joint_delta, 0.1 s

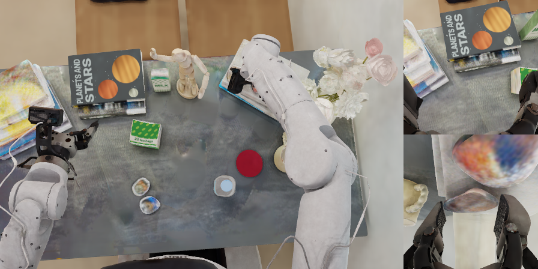R joints 8 -76 -51 -41 8 -42 68, 516 -324 97, -13 -33 -93, 93 -37 0, 63. L joints 87 -57 -81 -128 63 16 -57, 461 244 234, 82 -12 -56, -16 -99 -3, 120. Camera 252 -68 1183, 15 -2 -99, -8 -100 1

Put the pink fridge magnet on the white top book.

R482493502536509492505495
